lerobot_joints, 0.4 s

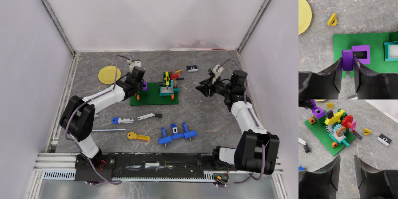R joints -8 73 44 0 -54 -25, 347 -222 188, 62 73 -30, 76 -65 0, 32. L joints -34 99 66 -12 -24 -24, 401 104 113, 76 -2 -65, -1 -100 2, 21. Camera -160 0 962, 48 4 -88, 2 -100 -3
{"right_j1.pos": -8.4, "right_j2.pos": 73.0, "right_j3.pos": 43.7, "right_j4.pos": -0.4, "right_j5.pos": -53.6, "right_j6.pos": -24.5, "right_grip.pos": 36, "left_j1.pos": -34.1, "left_j2.pos": 99.1, "left_j3.pos": 66.4, "left_j4.pos": -12.1, "left_j5.pos": -24.5, "left_j6.pos": -23.6, "left_grip.pos": 25}

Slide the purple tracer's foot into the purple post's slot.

{"right_j1.pos": -8.4, "right_j2.pos": 73.0, "right_j3.pos": 43.7, "right_j4.pos": -0.4, "right_j5.pos": -53.6, "right_j6.pos": -24.5, "right_grip.pos": 36, "left_j1.pos": -34.3, "left_j2.pos": 101.3, "left_j3.pos": 68.4, "left_j4.pos": -13.7, "left_j5.pos": -24.0, "left_j6.pos": -25.2, "left_grip.pos": 0}
